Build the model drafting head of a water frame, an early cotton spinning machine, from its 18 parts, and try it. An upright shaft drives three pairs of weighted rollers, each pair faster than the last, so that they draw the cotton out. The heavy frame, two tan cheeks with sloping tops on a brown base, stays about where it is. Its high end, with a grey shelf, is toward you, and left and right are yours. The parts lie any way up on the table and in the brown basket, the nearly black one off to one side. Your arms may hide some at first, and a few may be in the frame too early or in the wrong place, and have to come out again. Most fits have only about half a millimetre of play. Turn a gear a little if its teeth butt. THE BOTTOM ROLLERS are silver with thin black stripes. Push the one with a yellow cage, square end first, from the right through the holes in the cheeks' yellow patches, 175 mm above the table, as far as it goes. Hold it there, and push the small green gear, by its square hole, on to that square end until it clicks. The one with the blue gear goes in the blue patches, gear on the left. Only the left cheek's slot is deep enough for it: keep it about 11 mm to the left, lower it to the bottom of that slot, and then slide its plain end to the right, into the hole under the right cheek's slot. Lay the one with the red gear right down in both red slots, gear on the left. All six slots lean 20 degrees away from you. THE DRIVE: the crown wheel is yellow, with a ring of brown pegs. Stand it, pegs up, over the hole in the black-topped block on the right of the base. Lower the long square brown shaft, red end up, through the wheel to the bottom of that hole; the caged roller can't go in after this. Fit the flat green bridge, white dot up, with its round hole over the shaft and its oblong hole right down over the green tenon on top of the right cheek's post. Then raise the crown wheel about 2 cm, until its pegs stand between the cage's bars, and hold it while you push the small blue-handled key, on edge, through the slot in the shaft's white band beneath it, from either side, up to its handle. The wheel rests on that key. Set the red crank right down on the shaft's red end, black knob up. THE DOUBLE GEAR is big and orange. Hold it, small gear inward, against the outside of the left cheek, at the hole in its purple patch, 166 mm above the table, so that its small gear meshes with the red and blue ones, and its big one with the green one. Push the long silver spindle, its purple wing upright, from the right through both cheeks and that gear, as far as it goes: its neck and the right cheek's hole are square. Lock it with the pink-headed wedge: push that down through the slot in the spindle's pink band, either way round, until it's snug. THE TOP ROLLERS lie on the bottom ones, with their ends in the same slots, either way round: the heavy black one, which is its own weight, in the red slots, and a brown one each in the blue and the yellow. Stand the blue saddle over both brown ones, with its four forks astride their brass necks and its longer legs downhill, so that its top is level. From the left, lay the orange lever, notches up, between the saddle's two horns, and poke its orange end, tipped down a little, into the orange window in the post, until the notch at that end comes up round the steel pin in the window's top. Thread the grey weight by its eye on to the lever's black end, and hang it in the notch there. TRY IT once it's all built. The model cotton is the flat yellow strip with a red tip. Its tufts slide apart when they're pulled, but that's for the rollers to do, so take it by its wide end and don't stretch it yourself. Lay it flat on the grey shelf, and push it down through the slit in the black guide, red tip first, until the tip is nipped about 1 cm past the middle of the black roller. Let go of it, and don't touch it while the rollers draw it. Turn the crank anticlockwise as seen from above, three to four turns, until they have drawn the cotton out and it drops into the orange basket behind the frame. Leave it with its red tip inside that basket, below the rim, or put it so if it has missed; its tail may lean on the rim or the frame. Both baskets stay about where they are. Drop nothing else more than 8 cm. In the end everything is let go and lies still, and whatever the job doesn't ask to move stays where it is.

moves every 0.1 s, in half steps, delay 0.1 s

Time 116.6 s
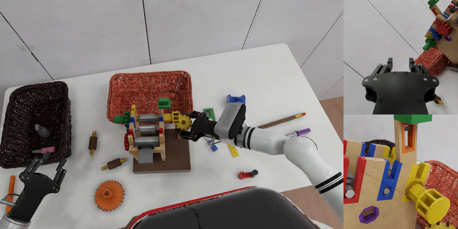C563 R506665327423549542547500588054e595620245 L430636292540490591568570478034e429613190

R500500500500500502505
R502500502
hold
hold
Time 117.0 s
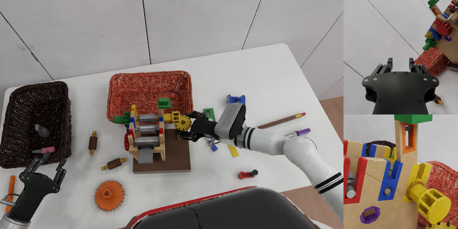C563 R506665327423548541547500588058e595620245 L430636292540490591568570478034e429613190

hold
R513492495
R523486489
R525486487
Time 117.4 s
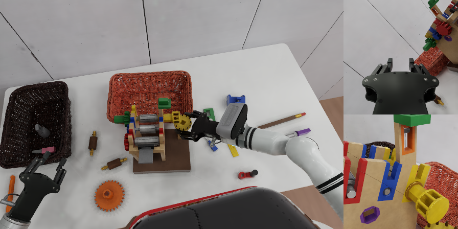C563 R508663326423548542547500588058e596620244 L430636292540490591568570478034e429613190

R516494491
R512494492
R512492492
R514492493e519490496
